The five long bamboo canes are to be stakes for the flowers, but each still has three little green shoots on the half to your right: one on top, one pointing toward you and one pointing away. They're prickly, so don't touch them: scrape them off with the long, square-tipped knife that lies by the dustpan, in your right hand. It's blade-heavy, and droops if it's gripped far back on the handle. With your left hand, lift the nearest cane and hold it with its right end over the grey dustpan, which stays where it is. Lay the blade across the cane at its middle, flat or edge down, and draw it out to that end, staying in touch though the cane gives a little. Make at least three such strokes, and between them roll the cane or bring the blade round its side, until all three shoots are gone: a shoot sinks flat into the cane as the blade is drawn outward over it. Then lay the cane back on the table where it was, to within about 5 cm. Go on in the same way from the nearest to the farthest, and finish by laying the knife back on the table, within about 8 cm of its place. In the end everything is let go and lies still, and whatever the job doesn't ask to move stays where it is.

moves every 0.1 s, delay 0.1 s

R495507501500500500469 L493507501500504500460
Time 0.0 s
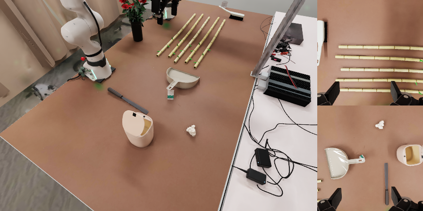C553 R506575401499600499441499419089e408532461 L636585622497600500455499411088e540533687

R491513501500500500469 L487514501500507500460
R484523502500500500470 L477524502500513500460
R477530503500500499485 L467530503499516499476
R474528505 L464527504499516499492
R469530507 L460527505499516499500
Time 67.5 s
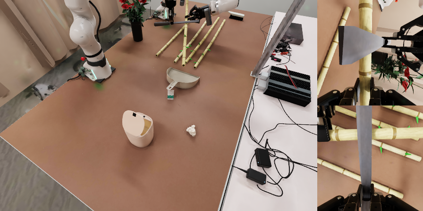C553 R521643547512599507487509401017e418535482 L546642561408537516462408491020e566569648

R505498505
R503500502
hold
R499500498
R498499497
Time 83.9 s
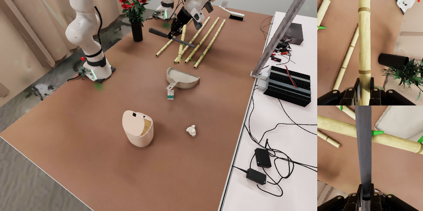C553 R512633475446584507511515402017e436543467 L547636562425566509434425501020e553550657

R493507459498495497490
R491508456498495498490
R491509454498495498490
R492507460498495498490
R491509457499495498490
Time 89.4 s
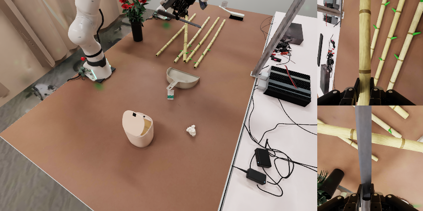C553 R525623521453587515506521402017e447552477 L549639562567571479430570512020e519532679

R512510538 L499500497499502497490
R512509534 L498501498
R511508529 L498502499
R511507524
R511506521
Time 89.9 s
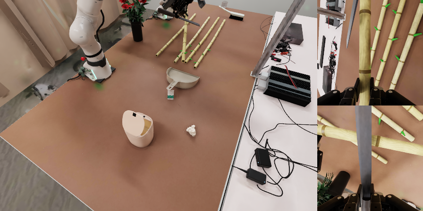C553 R526626533452587515506520402017e450556481 L549639561568569477432572513020e519532678

R511505518
R511505517 L502499500
R511505517
R511505517
R510505517
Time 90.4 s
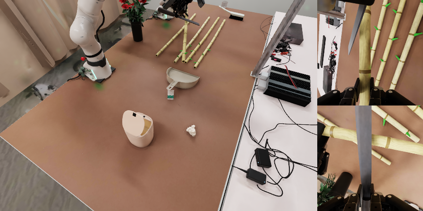C553 R526627538452587515506520402017e451557483 L549639561569569477432572513020e519533678

R510505514
R510504511
R510504509
R510503508
R510503508
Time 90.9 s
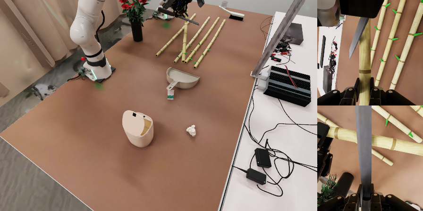C553 R526627539452587515506520402017e451558484 L549639561569569477432572513020e519533678

R510503507
R509504507
R506503505
R504502502
hold
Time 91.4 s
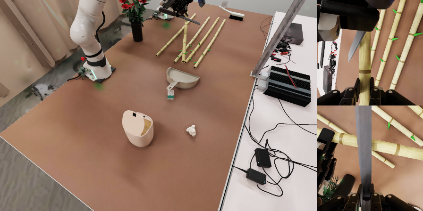C553 R528628542453587516506521403017e453560485 L549639561569569477432572513020e519533678

R500499498
R499498497
R498498498
R497499498
R497499498
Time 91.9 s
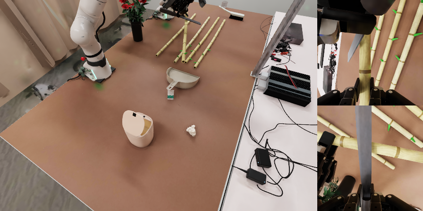C553 R529628542454587516506521402017e453560485 L549639561569569477432572513020e519533678

R497499498
R497499498
R497499498
R497499499
R497499499
R498499499
R493502495499500500490
R489506492497500500490
R487508477497500500490
R488509465496500499490
R490509454497499498490
R490509447497498498490
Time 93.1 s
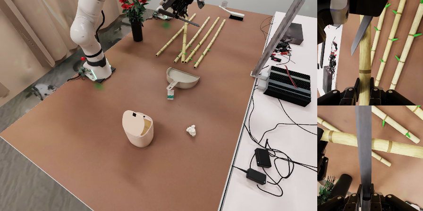C553 R526629535453587514505518402017e450557483 L549639561568569477432572513020e519533678

R492508455497497498490
R492509454497497498490
R492511454496496497490
R494511461496496497490
R493511458496496497490
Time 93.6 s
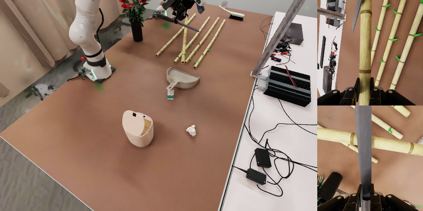C553 R523631519452587512505516401017e446551478 L549639561568569477432572513020e519533678

R492511455496495497490
R493510460496495497490
R492510457496496497490
R492510454496496497490
R493509460497496497490
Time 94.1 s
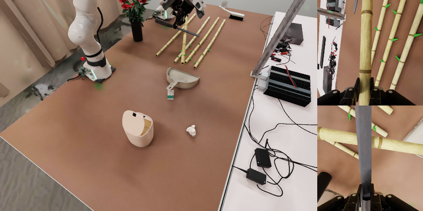C553 R521632507453588509506513401017e442548475 L549639561568569477432572513020e519533678

R492510457497496498490
R492510454497495498490
R493510460497495498490
R492511458498496498490
R492511455498496497490
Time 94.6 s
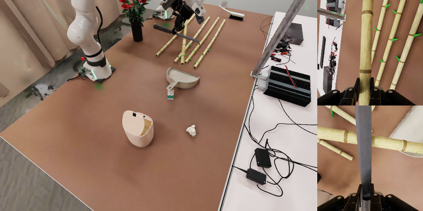C553 R519635492453588508506512401017e439545471 L549639561568569477432572513020e519533678

R493509461498496497490
R492509457498496498490
R491510455498496498490
R493509461497495498490
R492510458497495498490
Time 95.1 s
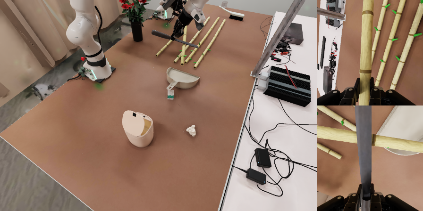C553 R516637478453588508506512401017e436543468 L549639561568569477432572513020e519533678

R491510456498495498490
R492509462498495498490
R491510458498496498490
R491511455498496498490
R493509462497495498490
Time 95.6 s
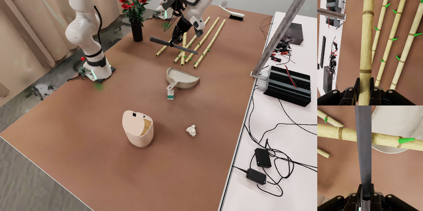C553 R514640465453588508506512401017e434542465 L549639561569569477432572513020e519533678

R492510459497495498490
R491511456497495498490
R492510462498495499490
R490511459498495499490
R490512455498495499490
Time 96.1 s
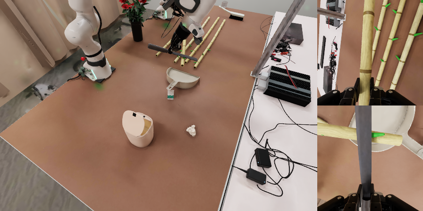C553 R511643451454588508505512401017e433542462 L549639561568569477432572513020e519533678

R492511462497495499490
R491511459498495499490
R491512456498495499490
R492511460498495499490
R492512456498495499490
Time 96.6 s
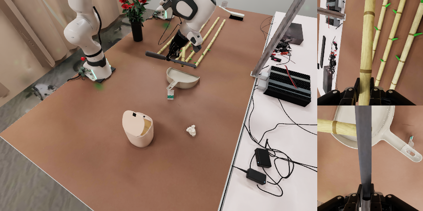C553 R508645437454589508505512401017e433542459 L549639561568569477432572513020e519532678

R493512453497495500490
R494512455497494500490
R512497463498494500490
R529483472500495500490
R538475481500495500490
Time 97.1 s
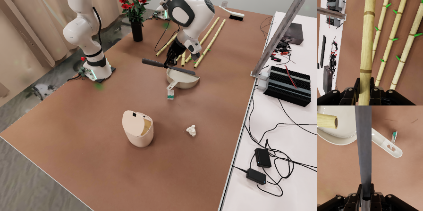C553 R507645425455589508505512401017e433543456 L549639561569569477432572512020e519532678

R541474486500495500490
R531485490500495501490
R521497494500495501490
R514504495500496502490
R509506496500496502490
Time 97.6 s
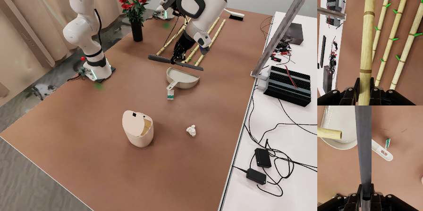C553 R515637422456590508507512401017e437546454 L549639561569569477432572513020e519532678

R508505496499496502490
R508504496499496501490
R507503496499496501490
R504502495499497501490
R502501496
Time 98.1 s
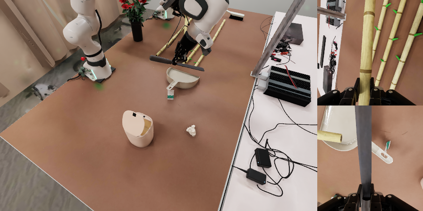C553 R516639422455589507509512401017e439548454 L549639561569569477432572513020e519532678

R500500497
R499499498
R498499499
R498499500
R498499500
R498499500
R498499500
R498499501
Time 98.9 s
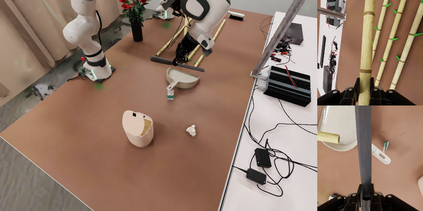C553 R517639421455589506510512401017e440549453 L549639561569569477432572513020e519532678

R499499501
R499499501
R499499501
R498499501
hold
L500501501502501503490
L500501501503502507490
L501501502506505513490
L503499502507507517490
